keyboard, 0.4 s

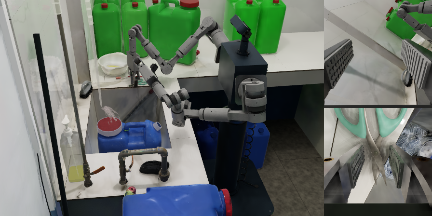R -171 1081 1853, -1 100 0, 51 0 -86, 32. L -106 723 1433, -40 -9 91, 48 82 30, 58. Camera 1096, 0 56 83, 100 0 0

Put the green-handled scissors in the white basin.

R> d1 r12 w3 x32
